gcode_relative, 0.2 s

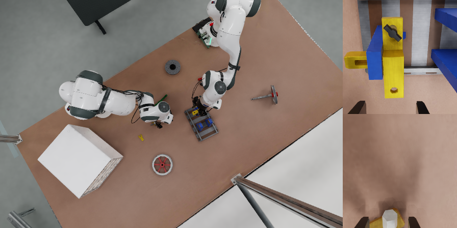R 307 -254 35, -3 -24 -97, 99 -17 1, 41. L 415 17 169, 0 -30 -95, 99 -13 4, 52. Camera 547 -258 1466, -16 9 -98, 56 83 -1

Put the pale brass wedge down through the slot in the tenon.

T1 G91 G1 X-0.1 Y-0.1 Z-0.4 A0.0 B0.0 C0.0 S40.8
T2 G91 G1 X0.0 Y0.0 Z0.0 A0.0 B0.0 C0.0 S52.8
